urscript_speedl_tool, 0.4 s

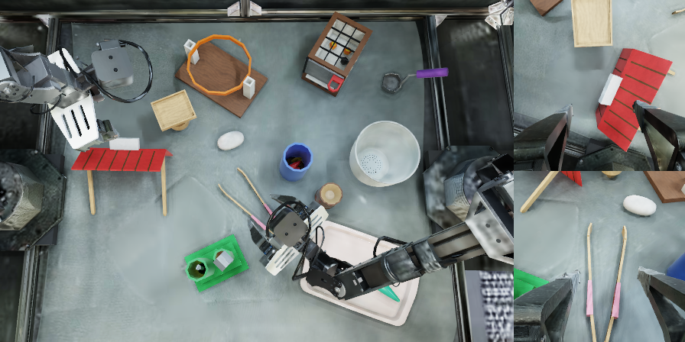R 26 795 91, -63 50 60, 67 -5 74, 57. L -248 663 238, 24 97 10, 39 0 -92, 65. Camera 845, 2 98 21, 100 -2 0

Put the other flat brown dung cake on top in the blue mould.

speedl(in_tool([-0.057, -0.004, -0.099, 0.51, -0.44, -0.69]), a=5) # right
rq_move(27) # right
speedl(in_tool([0.000, 0.000, 0.000, 0.00, 0.00, 0.00]), a=5) # left
rq_move(0) # left
